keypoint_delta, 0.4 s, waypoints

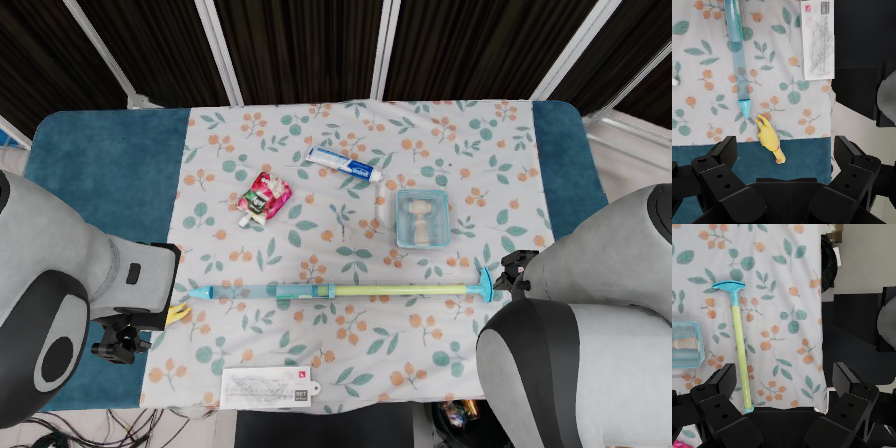R 246 567 86, 0 100 -4, -3 -4 -100, 85. L -251 572 96, 0 100 -4, -5 -4 -100, 85. Camera 867, 1 93 37, 100 -2 0

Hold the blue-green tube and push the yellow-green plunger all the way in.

R507534520499498498501501508 L513533517501501503499498503
